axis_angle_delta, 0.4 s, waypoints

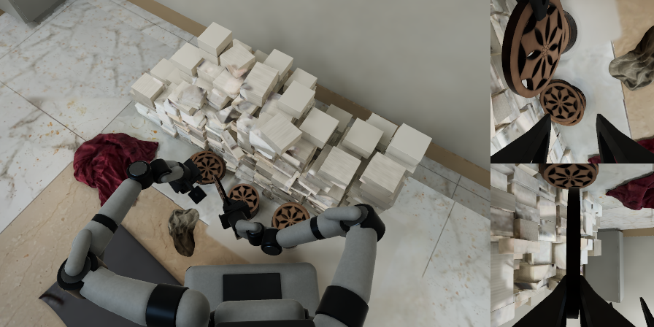R 392 85 294, 80 37 -47, -41 91 1, 9. L 437 190 346, 4 -30 -95, -59 76 -26, 40. Camera 44 42 1382, 41 -2 -91, -2 -100 1

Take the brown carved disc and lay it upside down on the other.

right position: -0.2 0.0 0.0; rotation: -0.27 0.74 0.61 0.3; gripper: 0.0
left position: 0.5 -1.6 0.1; rotation: 0.35 0.70 -0.63 5.3; gripper: 4.0
